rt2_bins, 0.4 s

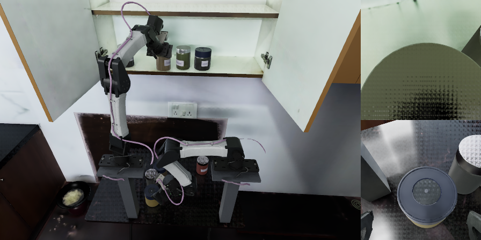R 51 119 147, 34 74 -58, 90 -44 -3, 89. L 432 101 787, 76 -20 -62, -26 -97 0, 77. Camera -650 -41 1141, 81 4 -58, 5 -100 0

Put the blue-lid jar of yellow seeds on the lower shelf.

0 128 128 128 128 127 129 0 127 128 128 128 129 127 151
